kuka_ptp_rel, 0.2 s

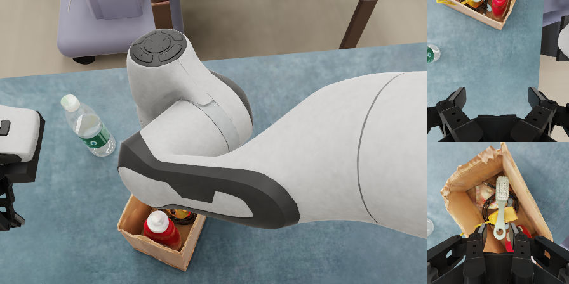R joints 13 4 27 -130 0 133 52, 399 96 205, -1 3 -100, -83 -55 -1, 33. L joints 5 -39 8 -153 6 112 54, 321 332 307, -3 1 -100, -100 1 3, 85. Camera 84 49 866, 48 -4 -88, -9 -100 0

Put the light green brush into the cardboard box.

R: PTP_REL {A1 0.39, A2 -1.86, A3 -0.13, A4 1.43, A5 -0.36, A6 -3.07, A7 0.49}
R: GRIP(73.8)
